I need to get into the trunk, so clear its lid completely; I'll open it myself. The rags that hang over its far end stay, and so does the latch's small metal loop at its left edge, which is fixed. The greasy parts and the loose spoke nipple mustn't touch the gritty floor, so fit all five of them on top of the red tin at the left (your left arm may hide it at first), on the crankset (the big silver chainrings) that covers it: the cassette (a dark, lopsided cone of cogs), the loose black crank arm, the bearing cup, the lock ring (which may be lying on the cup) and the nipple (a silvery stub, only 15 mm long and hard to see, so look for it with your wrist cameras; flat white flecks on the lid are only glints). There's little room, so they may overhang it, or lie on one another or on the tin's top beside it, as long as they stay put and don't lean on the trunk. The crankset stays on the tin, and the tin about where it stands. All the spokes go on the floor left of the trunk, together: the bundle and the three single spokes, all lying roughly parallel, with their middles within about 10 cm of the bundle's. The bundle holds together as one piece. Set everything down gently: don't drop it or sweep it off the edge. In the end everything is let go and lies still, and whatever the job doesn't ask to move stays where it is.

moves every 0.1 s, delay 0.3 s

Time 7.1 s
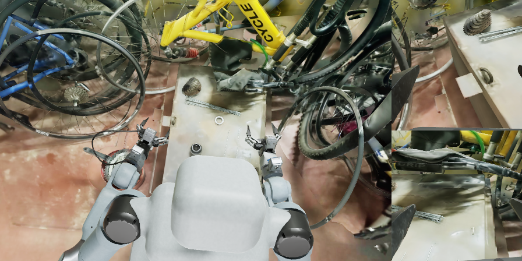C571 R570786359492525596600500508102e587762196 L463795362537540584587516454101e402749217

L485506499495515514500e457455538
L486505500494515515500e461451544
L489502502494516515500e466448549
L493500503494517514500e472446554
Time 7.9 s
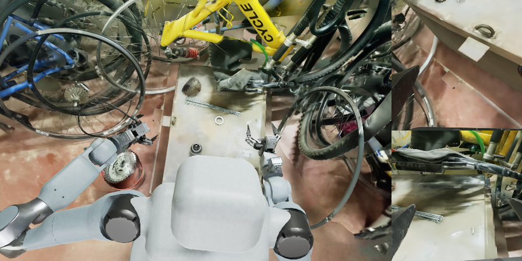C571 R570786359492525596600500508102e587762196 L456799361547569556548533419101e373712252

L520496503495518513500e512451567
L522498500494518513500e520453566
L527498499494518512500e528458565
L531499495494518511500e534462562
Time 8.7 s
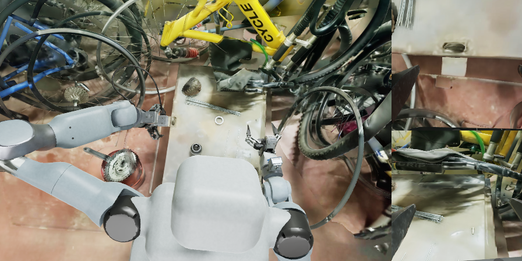C571 R570786359492525596600500508102e587762196 L474797359537591519490525404101e387674303

L536505480495515508500e549484538
L533506477495513507500e547488532
L530506476495512506500e545491527
L526505477496512506500e542493523
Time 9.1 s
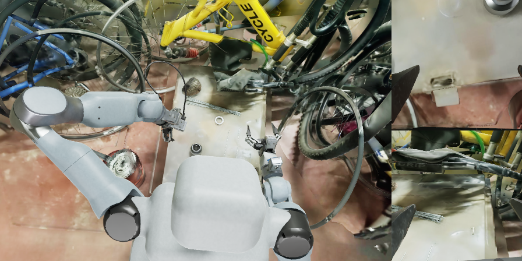C571 R570786359492525596600500508102e587762196 L488798352528596504466514407101e406665321

L523505479496510505500e537496518
L520504481496508504500e532498514
L515504484497506503500e526499511
L511503488498505502500e519499507
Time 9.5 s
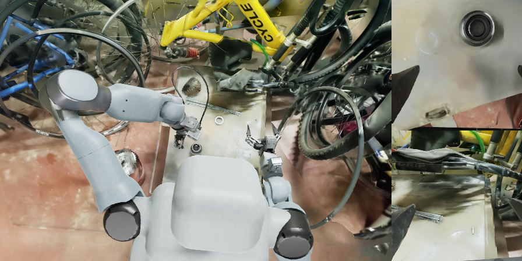C571 R570786359492525596600500508102e587762196 L499801342519598494450504413101e423662331

L506502493499503501500e511500504
L504500498e504501502
L502500499
hold
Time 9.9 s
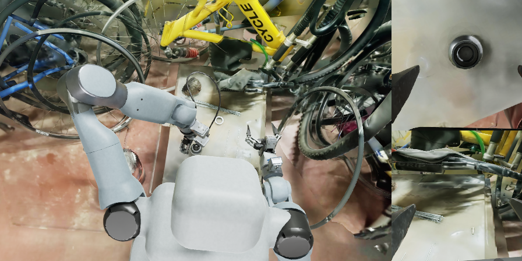C571 R570786359492525596600500508102e587762196 L503802337515598490444500417101e431661334

hold
hold
L502507500500500500479
L502515500500500500479
L502528500500500501476
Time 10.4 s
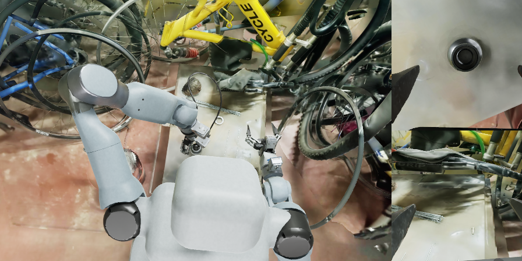C571 R570786359492525596600500508102e587762196 L504802337515598490444500417101e432662335

L500537500500500501487
L498531499500500500493
L498521499
L499509500500500500467
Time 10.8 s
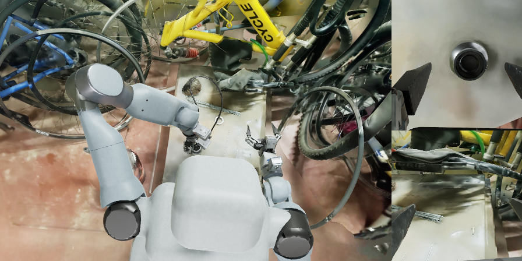C571 R570786359492525596600500508102e587762196 L505811337515598490444500417074e435667338

L499504500500500501467
L499501500500500500477
L499500500500500500489
L499493500500500500489
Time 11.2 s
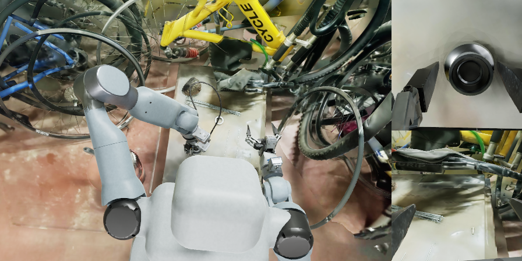C571 R570786359492525596600500508102e587762196 L505816337515598490444500417052e436672340

L499486500500500500489
L500481500
L501480500
L502487500
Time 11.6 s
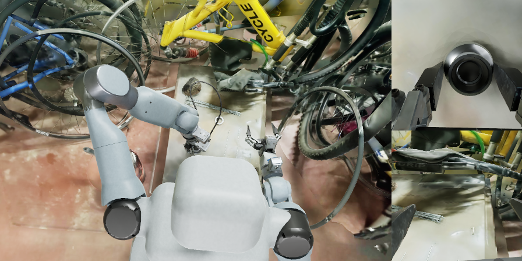C571 R570786359492525596600500508102e587762196 L504814337515598490444500417052e436670339

L501494500
L500498499
hold
hold
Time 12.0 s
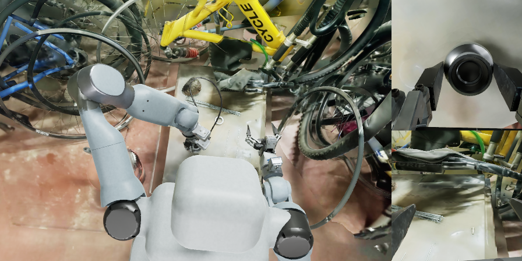C571 R570786359492525596600500508102e587761196 L504810337515598490444500417052e434667338

R506499493 L495499500
R512498485499501500500 L490499501500499500490
R523497473499503499500 L475500504500498500490
R528494465499504499500 L463500506499497500490
R531496461498504499500 L447501506499495501490
R531495462498503499500e504454469 L440501506500494501490
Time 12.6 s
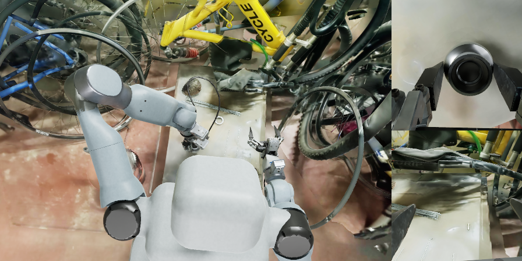C571 R575784354494525597600501506102e587755191 L500809338516598490445501416052e430666335

R532496462498503499500e503453471 L435501501500494501490
R532496461498503499500 L435502498500494500490
R532496461497504499500 L435503492499494500490
R532496461497504499500 L435503489499494501490
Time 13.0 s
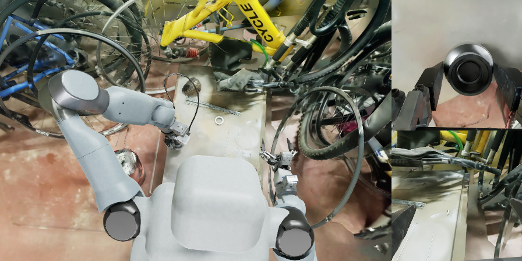C571 R587782339498527596600500501102e586739179 L478809341516598492451500413052e415663327

R532495461498504499500 L436503484500494500490
R533496461498504499500e497450486 L437504480500494500490
R527499468498503499500e503458491 L439505474499494500490
R519501475497502498500 L442505472500494500490
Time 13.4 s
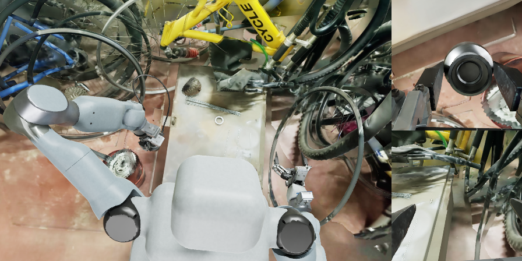C571 R599779324503529596600500497102e584722170 L451810338517598493458501409052e400661313

R509501487 L444505468500494500490
R503501495 L445506464499494500490
R500500500e511493502 L450507464499495501490
Re513492502 L453507466500495501490
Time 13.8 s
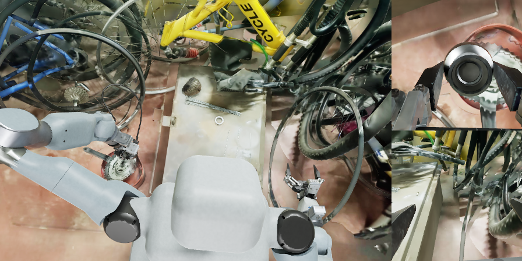C571 R607779314507531595600499493102e583710167 L427813327517598494464501407052e389660297

L467515474500497500490
L475523481
L488522491500499500490
L493518495
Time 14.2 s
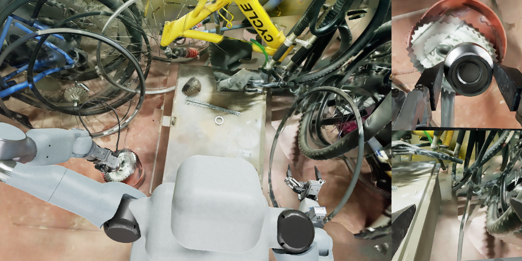C571 R607779314507531595600498493102e585708167 L410816314517598495469500405052e386659289

Re508495502 L498509500
Re507496502 L499503502
L499500502
L498500501
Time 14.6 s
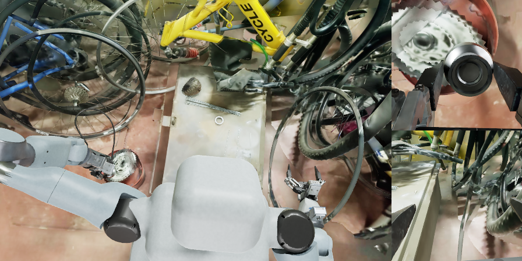C571 R607779314508531595600499492102e585707167 L408823311518598494470500404052e383663289

L498500500
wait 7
L497509501500501500490
L495517502500503500490
L496525501500503500490
L498529502500502500490
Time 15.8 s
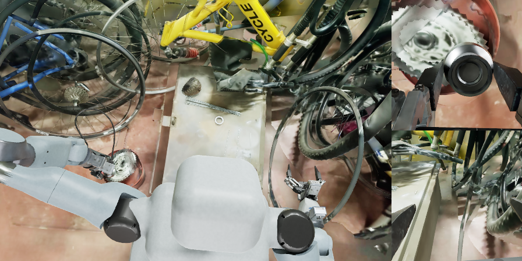C571 R607779314507531595600499493102e587706168 L407824312517598495469500405052e382666289

L500524501
L500516502
L500507502500500500514
L501502501500500500514
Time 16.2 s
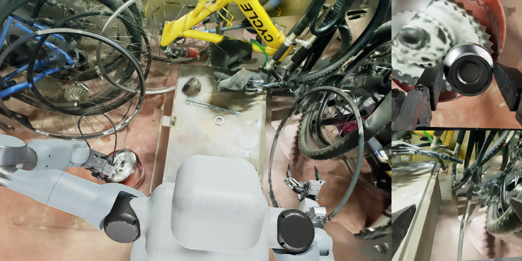C571 R607779314507531595600499493102e587706168 L405835312517598494466500406052e378675288

L501500501500500500511
hold
hold
hold
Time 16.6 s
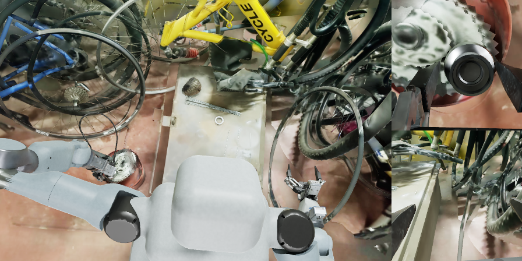C571 R607779314507531595600499493102e587706168 L405836312517598494466500406063e377678287

L501491500
L501482500
L501468500
L502459498
L503445500
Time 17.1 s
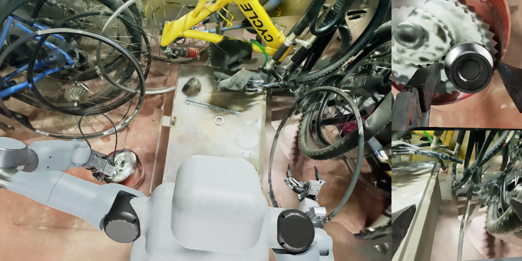C571 R607779314507531595600499493102e587706168 L405833313517598494466500406064e380673288

L506435502
L518450512
L529470519
L547487529
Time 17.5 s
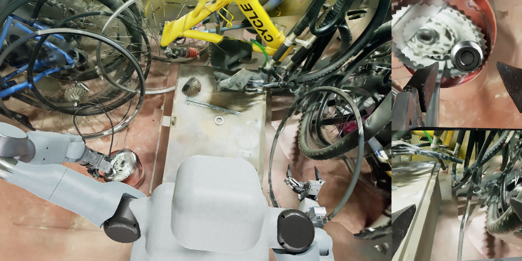C571 R607779314507531595600499493102e587706168 L406812314517598494466500406064e388656291

L556495538501502499500
L564499538500504499500
L564500536500504499500
L565500536500504499496
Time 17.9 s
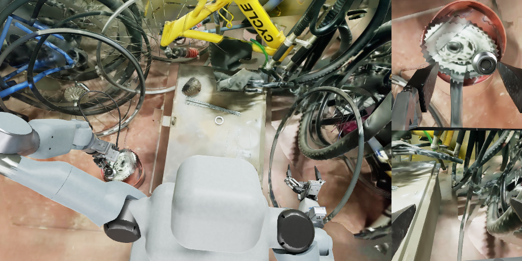C571 R607779314507531595600499493102e587706168 L421804325516598494467500406064e396648295

L563500535500504499500
L564500534501505499500
L564501533501505500500
L565501532500505500500
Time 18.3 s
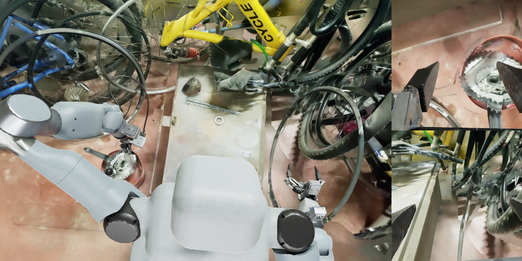C571 R607779314507531595600499493102e587706168 L447804338517598493463499407061e403653310

L566500531500505500500
L566500531500504500500
L566500530501505499500
L566500530501505499500
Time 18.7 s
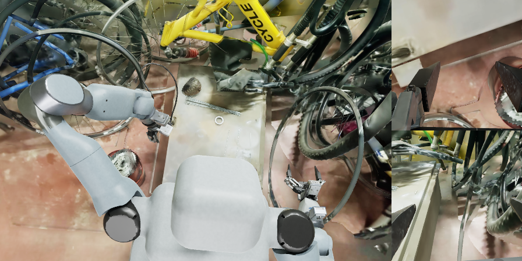C571 R607779314507531595600499493102e587706168 L473804351516598492458499409061e418657325

L566500529500505500500
L567500529501505500500
L567500529501505499500
L565505527500505499500e539533517
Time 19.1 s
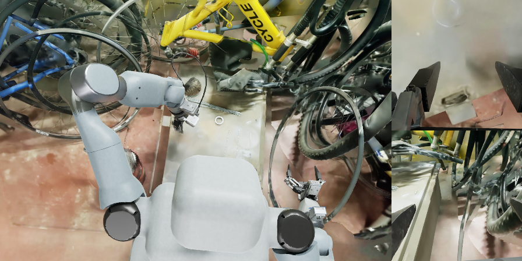C571 R607779314507531595600499493102e587706168 L499805361515598490452499413061e437663336

L563510527501504499500e536540516
L544516518
L524519510500501499500
L506513505e501519504
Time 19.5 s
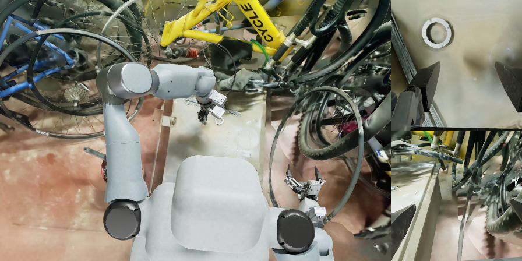C571 R607779314507531595600499493102e587706168 L525807371514598490445499416061e454672343

L501504502e496511502
L502499500
hold
hold
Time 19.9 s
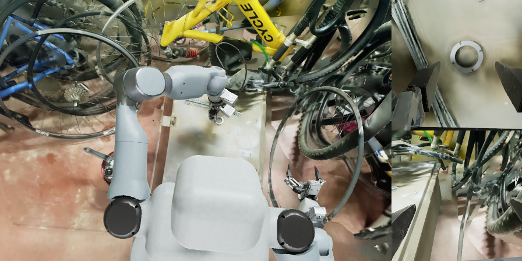C571 R607779314507531595600499493102e587706168 L530812373515598489444499417061e459681345

hold
L501509499
L501518498
L501518498
L500514499e492522503
L500507501501501500468e487520502
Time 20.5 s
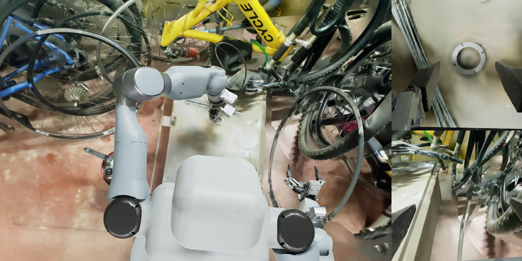C571 R607779314507531595600499493102e587706168 L531814373516598490445500417061e458684346

L503502497499499499468
L503499498499500500478
L501500498500500500490
L501493499500500500490e489506500
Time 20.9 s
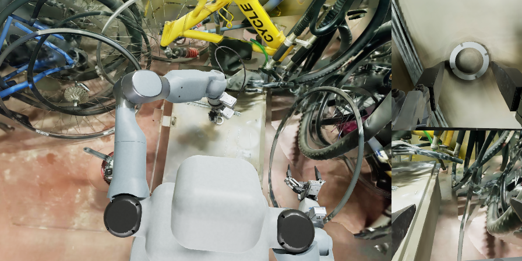C571 R607779314507531595600499493102e587706168 L531818373515598490445500417040e456690346

L501486498500501500490e486503500
L503481499
L502481498
L501487500
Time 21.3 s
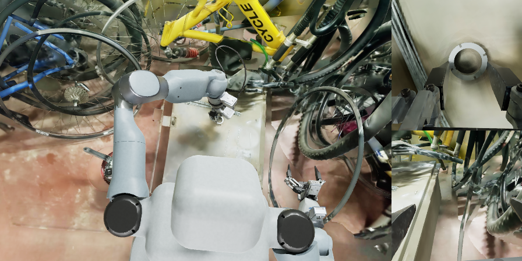C571 R607779314507531595600499493102e587706168 L530815373514598490445500417040e454690346

L500495499e495501500
Le496504500
hold
hold
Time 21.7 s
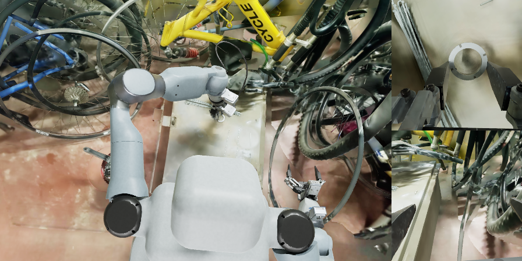C571 R607779314507531595600499493102e587706168 L531810373515598490444500417040e452688346

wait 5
L493494499
L487487498500498500490
L464488495500496500490
L446492490500496499490
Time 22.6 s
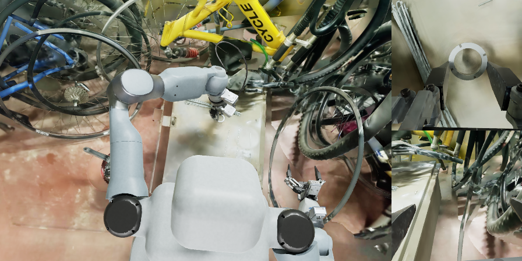C571 R607779314507531595600499493102e587706168 L530810372515598489444499417040e448688345

L432498485500495500490
L432500481500495501490
L433501479500495501490
L433501478500495500490
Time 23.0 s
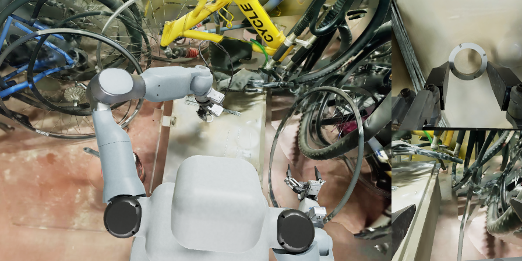C571 R607779314507531595600499493102e587706168 L511806370516598491450500414040e432684341

L434502475499495500490
L435502474499495500490
L437503472500495500490
L437503471500495499490
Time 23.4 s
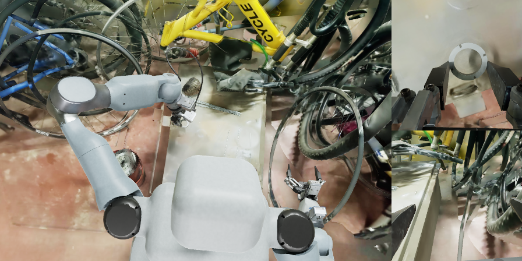C571 R607779314507531595600499493102e587706168 L483807362516598492457500410040e409680329

L439504467499496499490
L439505466499495500490
L442505463500495500490
L443505461500495499490
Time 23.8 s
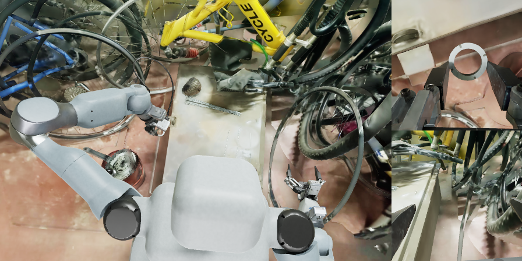C571 R607779314507531595600499493102e587706168 L456808352517598493463500407040e389681309

L447506458499495499490
L449507459500495499490
L454508457500495498490
L458507459501494497490
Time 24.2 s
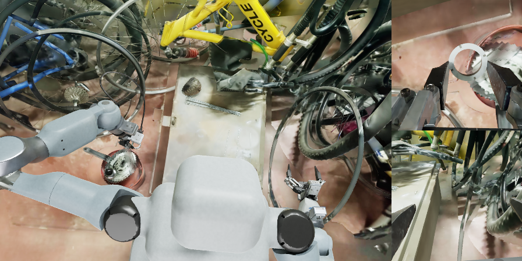C571 R607779314507531595600499493102e587706168 L430811336515599494468499405040e376693277

L460511464502495499490
L460519464501495500490e513500451
L476525475500497499490e502485482
L486527487
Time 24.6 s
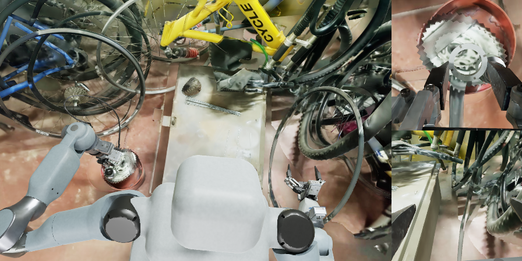C571 R607779314507531595600499493102e587706168 L411815319517598495474500404040e375717242

L496522495
L498517496
L499508500499500501514e496493509
L499503500499500501513e496493507
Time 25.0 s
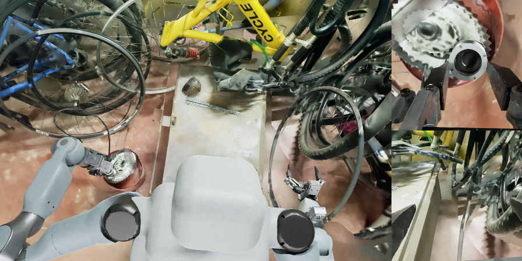C571 R607779314507531595600499493102e587706168 L405825312518598496476500403040e376716234

L499501500500500500510
hold
hold
hold
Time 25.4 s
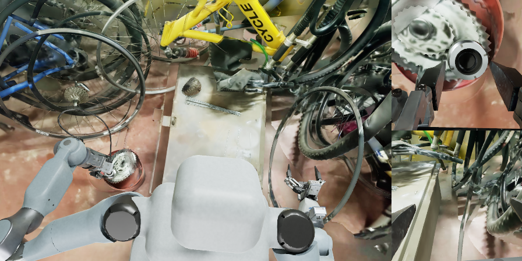C571 R607779314507531595600499493102e587706168 L405827312517598495476499403051e375714236

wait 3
L500491500
L500482500
L503463501
L505449502e502489488
L515452508501501499500e497483499
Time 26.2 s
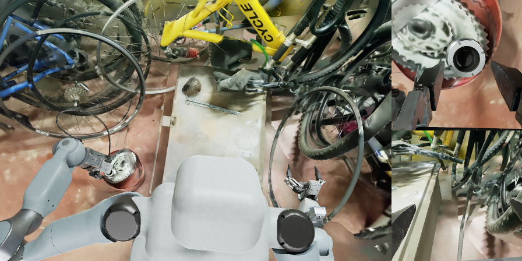C571 R607779314507531595600499493102e587706168 L404824312517598495477499403051e376714235

L522463509
L540481511500502498500
L554493514500502497500
L564499512499502497506e486479548
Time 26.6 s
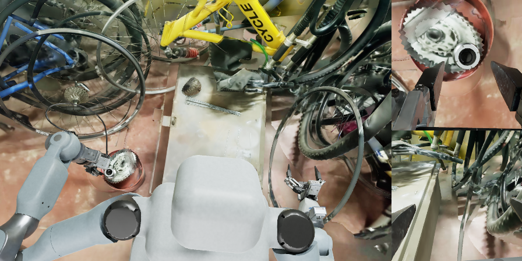C571 R607779314507531595600499493102e587706168 L409806314519598495477499403051e375710235

L567500509499502497506e488475556
L567501504498502497506
L567501502498502497500
L566501500499502498500
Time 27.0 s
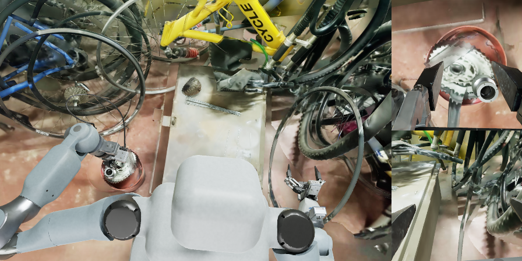C571 R607779314507531595600499493102e587706168 L433804320523597495477501403056e372704251

L566501499499503498500
L566501496499503498500
L565501497
L566501497499502499500
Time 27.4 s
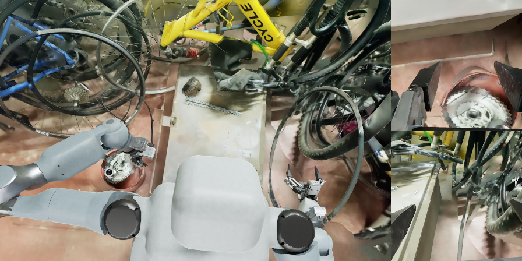C571 R607779314507531595600499493102e587706168 L461804322528596494477500403058e374696279

L566501497499502498500
L566501497e549498567
L567500498500502498500e559493566
L564500499
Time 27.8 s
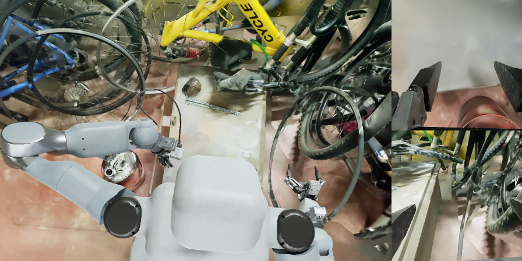C571 R607779314507531595600499493102e587706168 L488805321530595492476500403058e388692310

L563501500
L566500499500501499500e572493543
L565501499
L563501501501501499500
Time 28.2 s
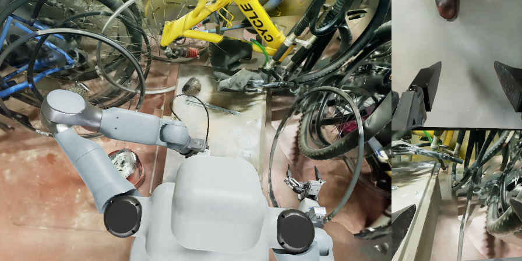C571 R607779314507531595600499493102e587706168 L515805319532594491476499403058e412691332

L563502498e565500519
L545504500501500499500e551494511
L529504502
L510504503
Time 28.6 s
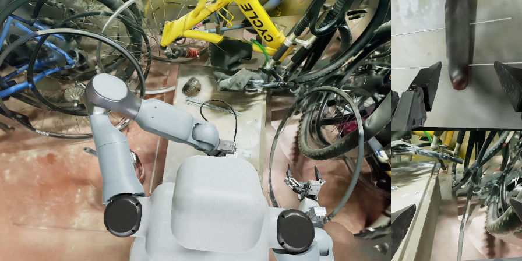C571 R607779314507531595600499493102e587706168 L541805317533594490475498403058e437691344

L502502501e507494500
Le504493500
L499501501
hold
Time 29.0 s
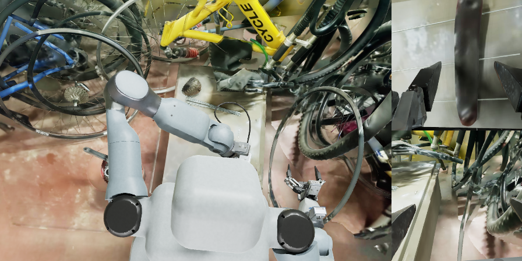C571 R607779314507531595600499493102e587706168 L549806317534594491475499403058e448690346

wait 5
L499511500
L499523499
L498527497e516502502
L499524498e518497501
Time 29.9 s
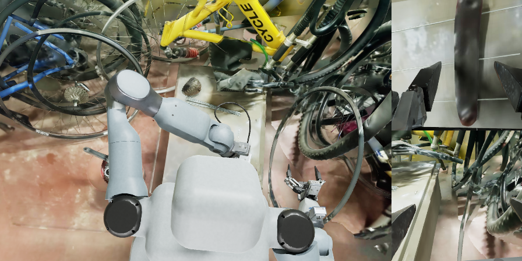C571 R607779314507531595600499493102e587706168 L549807318534594492475501403058e450689346

L498513502500500500460
L498505502500500500460
L500501499500500500470
L500500500500500500484e506493500
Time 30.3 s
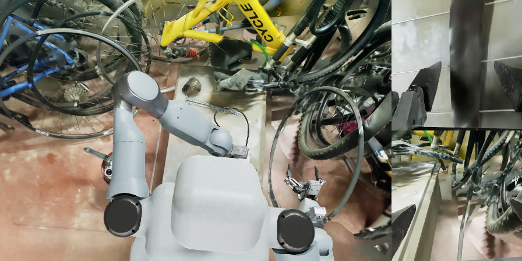C571 R607779314507531595600499493102e587706168 L548816317534594491475500403048e455690346

L500500500499500500484e506492499
L499500500500500500484
L499493500
L499486499
